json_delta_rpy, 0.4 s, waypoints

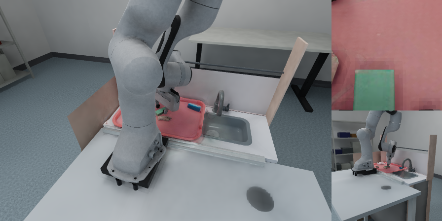R 259 19 23, -17 12 -98, 55 83 0, 47. Camera -404 -233 541, 76 26 -60, 32 -95 0

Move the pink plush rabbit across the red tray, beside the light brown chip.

{"arm": {"position": {"x": 4.0, "y": -1.1, "z": 31.9}, "rotation": {"roll": -1.6, "pitch": 1.5, "yaw": -0.8}, "grip": 0.62}}
